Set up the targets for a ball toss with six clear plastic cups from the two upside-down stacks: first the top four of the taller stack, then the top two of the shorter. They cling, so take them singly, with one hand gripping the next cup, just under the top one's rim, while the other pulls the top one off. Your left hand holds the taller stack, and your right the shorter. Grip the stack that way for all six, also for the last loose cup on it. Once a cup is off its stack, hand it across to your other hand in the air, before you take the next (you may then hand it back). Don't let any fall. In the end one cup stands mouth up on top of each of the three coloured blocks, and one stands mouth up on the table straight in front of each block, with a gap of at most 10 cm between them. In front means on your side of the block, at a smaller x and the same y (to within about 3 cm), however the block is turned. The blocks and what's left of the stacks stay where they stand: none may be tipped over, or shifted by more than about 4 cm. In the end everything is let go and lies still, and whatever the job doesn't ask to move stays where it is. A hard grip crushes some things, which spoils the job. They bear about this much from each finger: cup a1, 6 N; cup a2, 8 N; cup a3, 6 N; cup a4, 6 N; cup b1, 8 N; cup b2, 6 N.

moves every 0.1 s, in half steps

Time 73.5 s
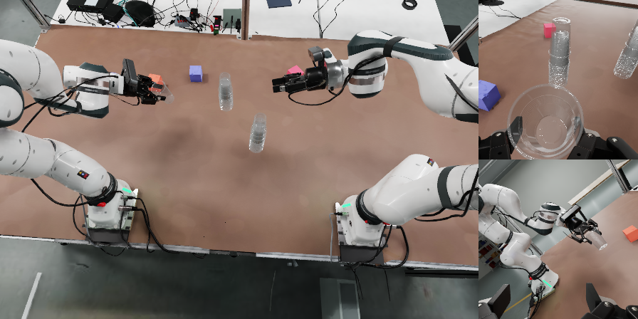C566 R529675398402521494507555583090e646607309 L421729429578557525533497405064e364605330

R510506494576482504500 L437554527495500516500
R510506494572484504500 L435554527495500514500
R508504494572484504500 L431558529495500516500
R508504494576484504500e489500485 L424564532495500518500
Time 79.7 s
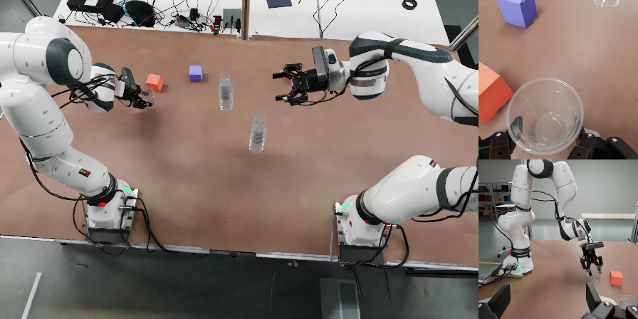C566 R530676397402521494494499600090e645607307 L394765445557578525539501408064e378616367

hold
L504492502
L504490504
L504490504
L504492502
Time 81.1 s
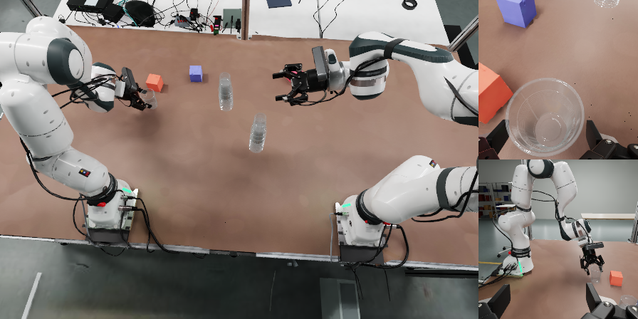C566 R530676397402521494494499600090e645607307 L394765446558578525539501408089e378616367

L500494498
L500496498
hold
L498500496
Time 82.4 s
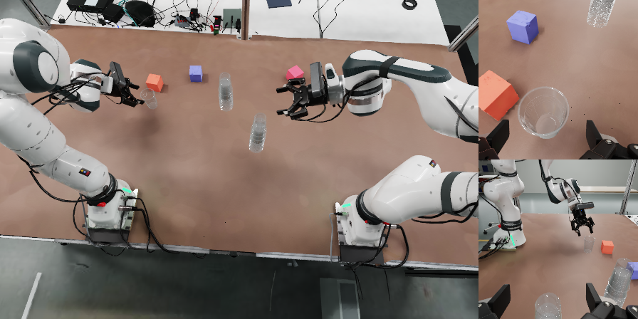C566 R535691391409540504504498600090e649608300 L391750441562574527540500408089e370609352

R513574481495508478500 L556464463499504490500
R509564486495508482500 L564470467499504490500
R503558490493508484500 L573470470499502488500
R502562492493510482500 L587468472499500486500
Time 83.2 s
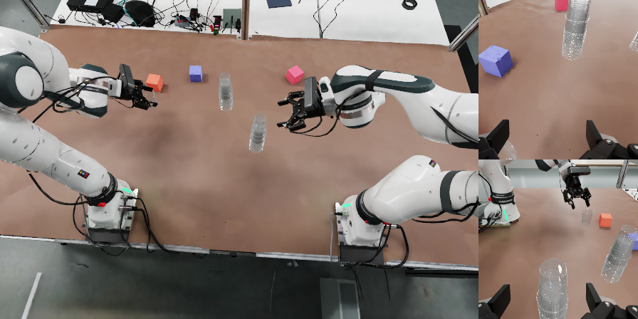C566 R537705388415552508508497600090e646608300 L412741432572564525537496407089e368606341

R494510500494502498500 L571470476501498488500
R494508500496502498500 L573470476501500488500
R494508500496502498500 L577468476503500486500
R494508500 L587466474503502486500
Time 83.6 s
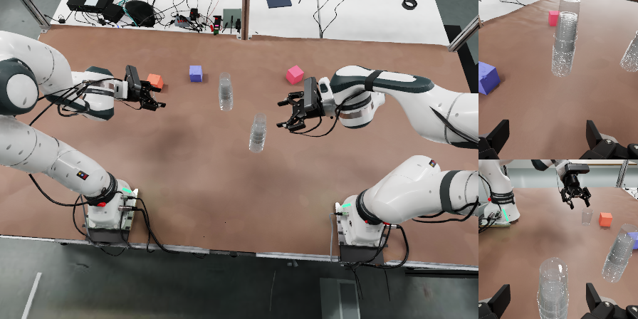C566 R537706388415552508509498600090e646607301 L423737428577559525536493407089e368606338

R496506502 L571474476503502490500
R498502504 L573476474505506490500
R498498508 L577476474505506488500
R500496508 L587476472505508486500
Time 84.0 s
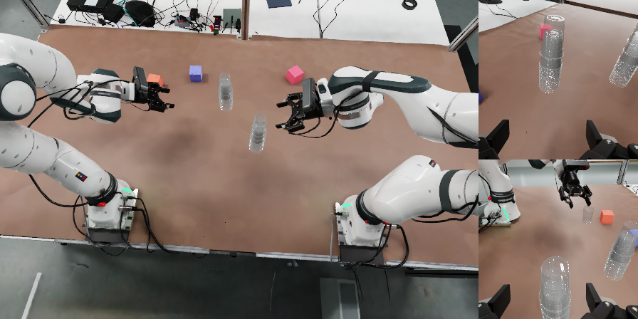C566 R537706387416553508509500600090e645607301 L434733424582553524534490406089e368605336

R500496506 L571484476505508488500
R502498504 L575488474505510488500
L579490474505512488500
L589494472505516486500
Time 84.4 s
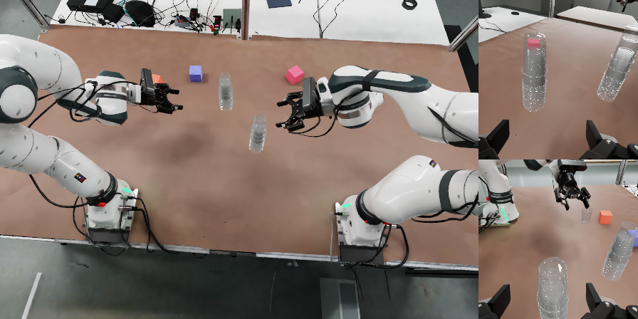C566 R537706388416553509510499600090e645607301 L445729420587545520528489405089e369605336

L575502478503514490500
L577514480503516490500
L581522482503520490500
L595528481503522488500
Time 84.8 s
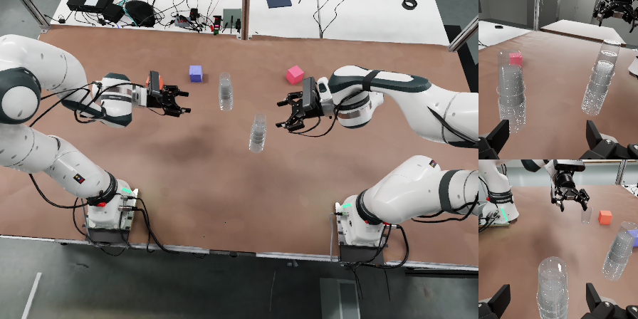C566 R537706388416553509510499600090e645607301 L456725414592536513518488402089e371606337

L582534492504518492500
L586540494504522492500
L592544491504526492500
L600546489503530490500
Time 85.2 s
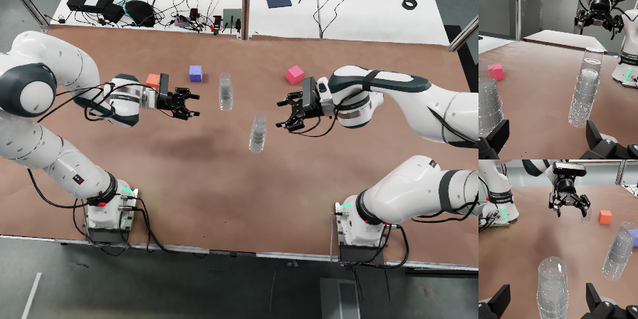C566 R537706388416553509510499600090e645607301 L467725410596529503507489401089e378607344

L605552485503534490500
L609556481505536488500
L605560481505536490500
L603562477505538490500
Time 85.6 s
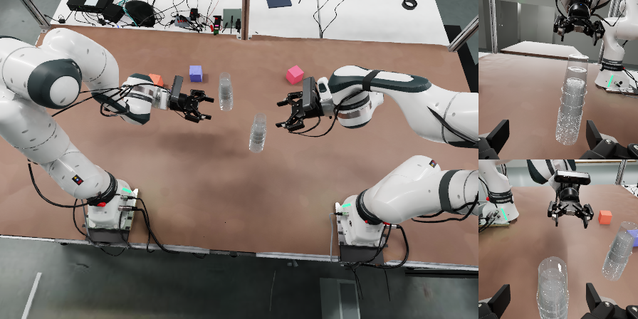C566 R537706388416553509510499600090e645607301 L481726406597520489491491401089e387612354

L603562475505540490500
L599560471505540490500
L597562471503540488500e579578588
L591562471503538490500e572580582
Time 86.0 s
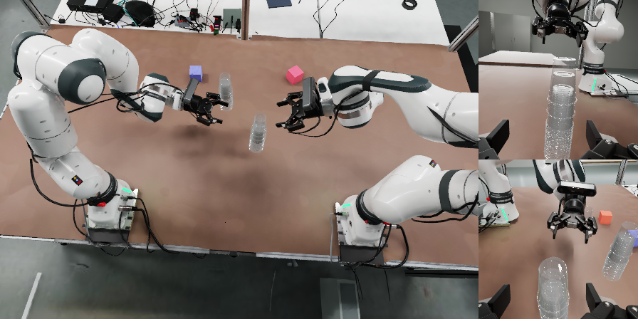C566 R537706388416553508509499600090e645607301 L494728402596513474474494404089e396618362

L581560474503534490500
L567556481504530492500
L545550488504522494500
L537546488504520496500
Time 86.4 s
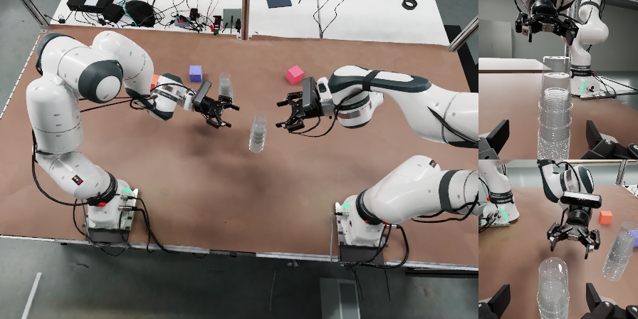C566 R537706388416553508509499600090e645607301 L503730399593508463463497407089e403625368

L531544486504518496500
L529542485502518496500
L529542485502516496500
L527544487502516498500
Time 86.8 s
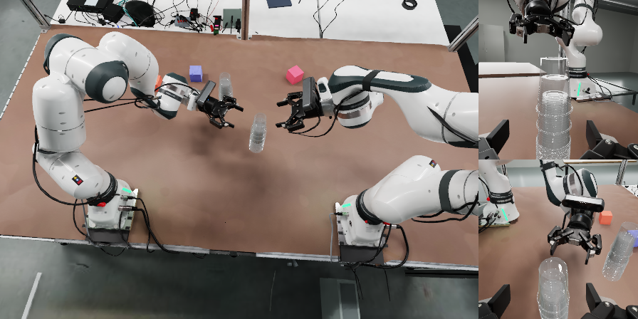C566 R537706388416553508509499600090e645607301 L507731398591506459459498409089e405628370

L525546487502514498500
L525544485502514498500
L523544485502514498500
L519544485502514500500
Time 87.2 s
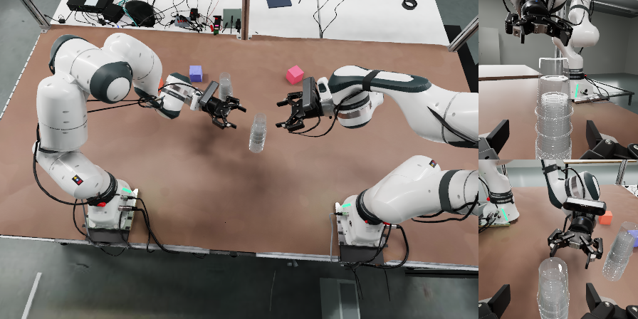C566 R537706388416553508509499600090e645607301 L509731398590504456456499410089e406630372

L513544487502512500500
L509542488502510500500
L507542488502508502500
L507542488502508502500
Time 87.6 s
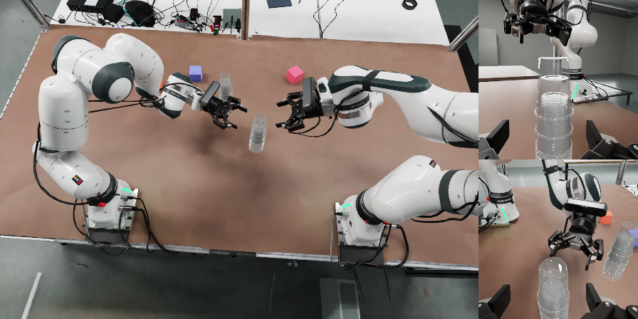C566 R537706388416553508509499600090e645607301 L510731398589504455455500411089e407631373

L507540488502508502500
L508538492500506502500
L506530496
L504518498
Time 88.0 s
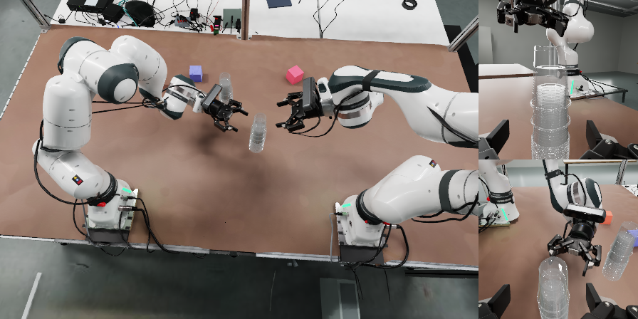C566 R537706388416553508509499600089e645607301 L511736396588505452452500412089e409634374

L500506500
L498496500
L496492500
L496492500
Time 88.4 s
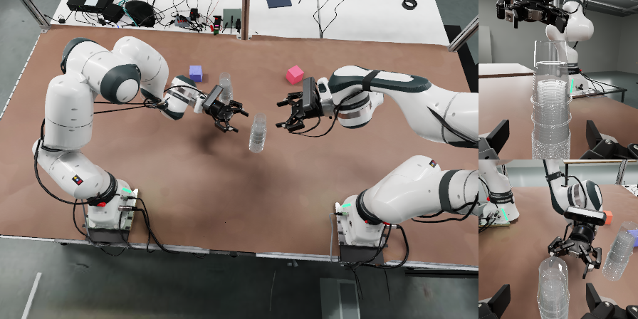C566 R537706388416553508509499600089e645607301 L511737396587505452452500412089e409635375

L496492498
L496492498
L496492498
L496492498
L496492500
L496494498
L496494498
L496496496
L496498496
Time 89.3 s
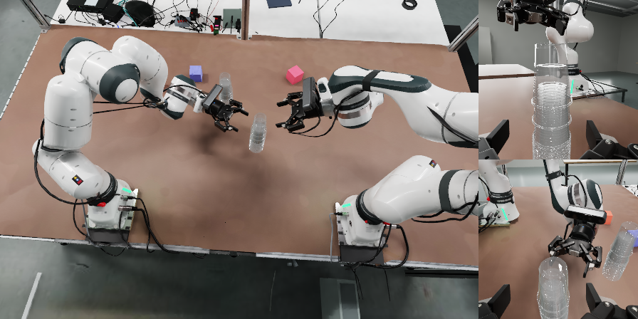C566 R537706388416553508509499600089e645607301 L511736396588505452452500412089e409634375

L496500496
hold
hold
hold
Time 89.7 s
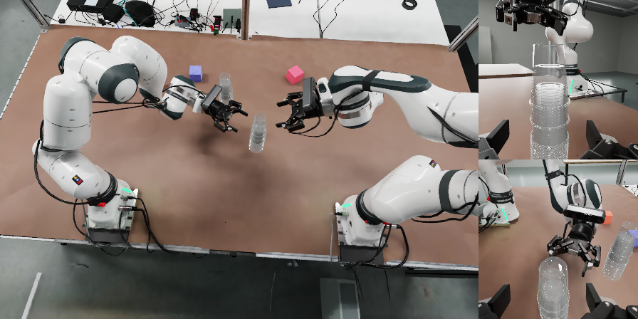C566 R537706388416553508509499600089e645607301 L510736396588505452452500412089e409634375

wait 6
R482510503 L524506495
R466520506 L543508486
R448532507 L565512477
R434542509 L577512474
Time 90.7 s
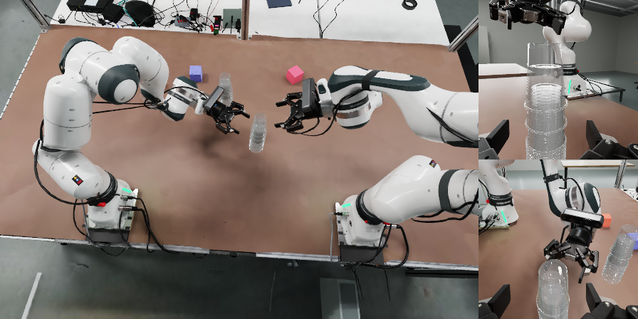C566 R535707388414551509510498600089e643607302 L514736393587505451450500413089e410634374

R428546512496500494500 L579514480
R433546513496500494500 L572514488
R441542515498500492500 L562516495498494500500
R449538515500500494500 L554518501498494498500
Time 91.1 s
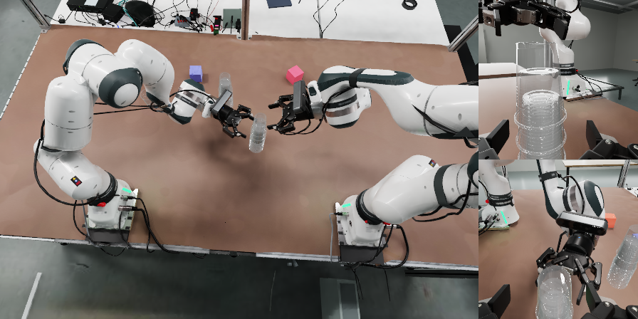C566 R528710388414551508509500600089e637606308 L520736388586507450449501414089e412634372

R455534514500502494500 L550520503496494498500
R459530512500502494500 L548520506496494498500
R462528510500502494500 L546522506496494498500
R464528510500502494500 L546522506496492498500
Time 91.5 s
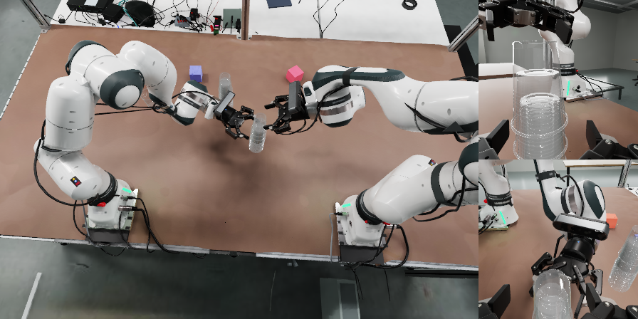C566 R525712389414551507508500600089e634606311 L523736387586507449449502414089e413634372

R464528508500502494500 L546520506496492498500
R466528508500502492500 L544520506496494500500
R470526507500502492500 L538520508496494500500e530526496
R474524507500502492500 L535518510496494498500e528524499
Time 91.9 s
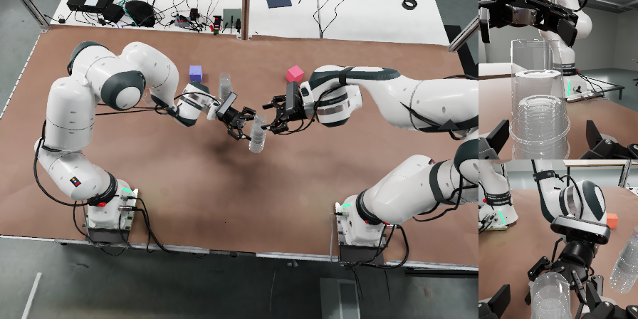C566 R523713390414551507508500600089e632606312 L526736386586507450449501414089e414635371

R478522505500502494500 L531520512496494498500
R480522505500502494500 L527520513496494498500
R480520505500502494500 L525520515496494498500
R480520505500502494500 L525520515496494498500
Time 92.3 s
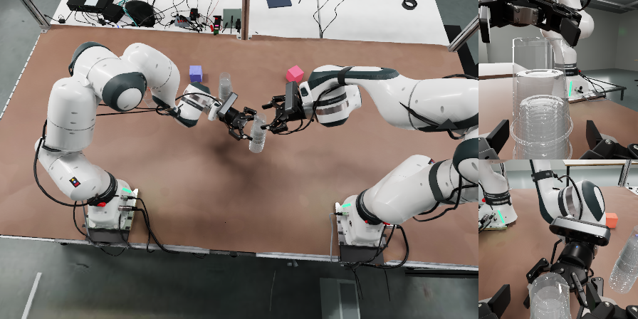C566 R523713390415551508509500600089e631606313 L527737386587506451451501413089e415635371

R482518503500502494500 L523518511
R486516503 L516512507
R492510502 L508504504
R498502504 L500496504
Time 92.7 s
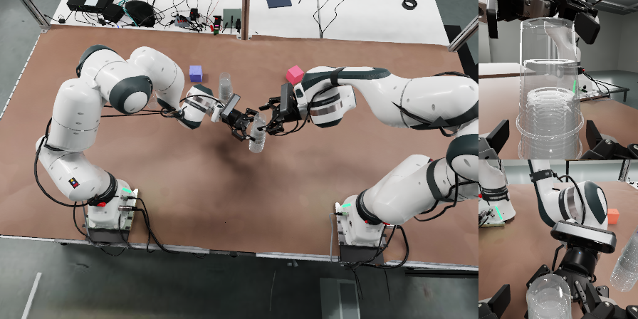C566 R520716390416554508509500600089e629606315 L530739387587506452452500412089e418638371

R502496504 L496492502
R504494502 L496492500
R506494500 L496494498
R506494500 L496494498
R506494498 L496494498
R506494498 L496494498
R506494498 L496494498
R506494498 L496494498
R506494498 L496494498
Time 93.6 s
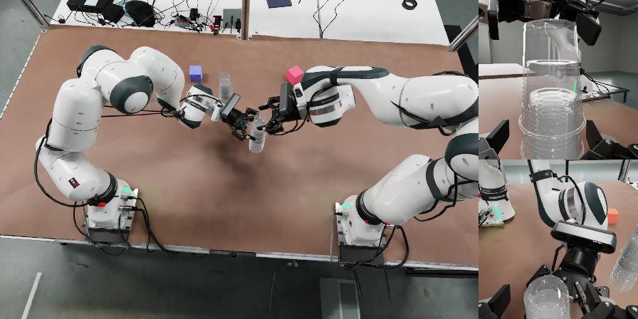C566 R520716390416554508509500600089e629606316 L530739388587505452452500412089e418639371

R506496498 L496494498
R506498498 L496496496
R506500498 L496498496
R504502500 L496500496
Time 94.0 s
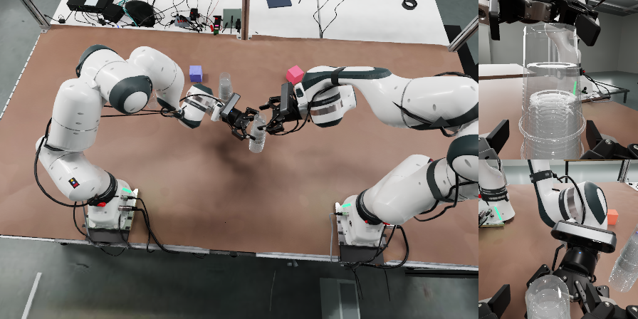C566 R521716390416553508509499600089e629606315 L529738388587505452452500412089e418638371

L496500498
hold
hold
hold
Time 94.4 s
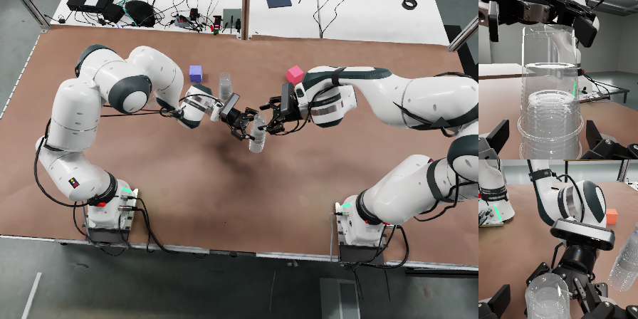C566 R521716390416554508510499600089e629606315 L529738387588505452452500412089e417638371

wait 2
L500500496
L498500494
L498500494
L498500496
hold
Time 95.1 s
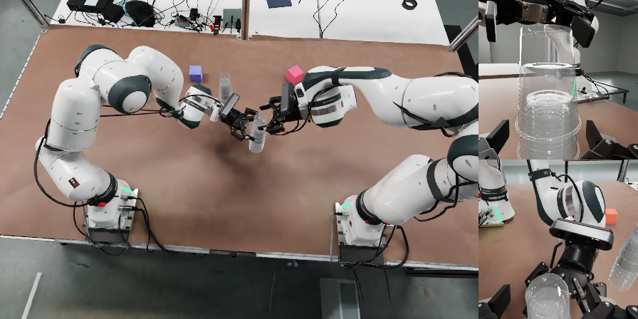C566 R521716390416554508510499600089e629606315 L529738387587505452452500412089e417638371

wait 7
L496504500
L492506502
L494506502
L494504500
hold
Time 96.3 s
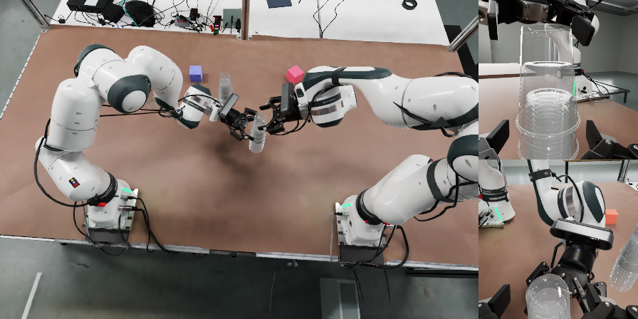C566 R521716390416553508509500600089e629606315 L528739387588505452452500412089e417637371

hold
hold
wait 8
L500500498
R498500498 L502500498
